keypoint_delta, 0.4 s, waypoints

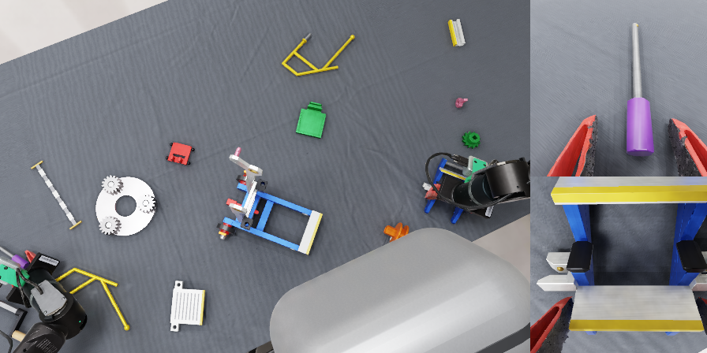R 414 889 150, 1 100 3, 92 0 -39, 85. L -542 910 15, -73 54 42, 51 1 86, 46. Camera 923, 0 97 23, 100 0 0

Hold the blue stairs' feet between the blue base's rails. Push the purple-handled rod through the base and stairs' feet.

R499505500495500501504501499 L496502503501500501500500501
